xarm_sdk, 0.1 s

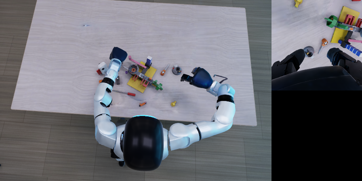R 280 -228 190, 19 34 -92, 22 90 37, 43, tips -19 63 129, -18 115 127, -51 51 53. L 428 143 76, 11 27 -96, 86 -51 -5, 13, tips 1 72 125, 2 92 129, 43 43 56. Camera 31 27 996, 23 1 -97, 3 -100 0
right.set_servo_cartesian([279.9, -227.8, 189.8, 157.9, 5.9, 164.2])
right.set_gripper_position(376)
right.move_thumb(-19.4, 63.2, 128.8)
right.move_index(-18.3, 114.8, 126.6)
right.move_middle(-51.3, 50.9, 53.5)
left.set_servo_cartesian([427.8, 142.9, 75.8, -177.2, -16.5, 58.4])
left.set_gripper_position(120)
left.move_thumb(0.7, 72.5, 124.6)
left.move_index(1.7, 91.9, 129.2)
left.move_middle(42.7, 42.5, 56.4)

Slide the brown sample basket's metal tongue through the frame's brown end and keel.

right.set_gripper_position(437)
right.move_thumb(-19.2, 63.9, 128.7)
right.move_index(-18.2, 114.2, 126.6)
right.move_middle(-51.3, 50.9, 53.4)
left.set_servo_cartesian([427.8, 143.0, 75.6, -177.1, -16.6, 58.3])
left.set_gripper_position(0)
left.move_index(1.8, 92.0, 129.3)
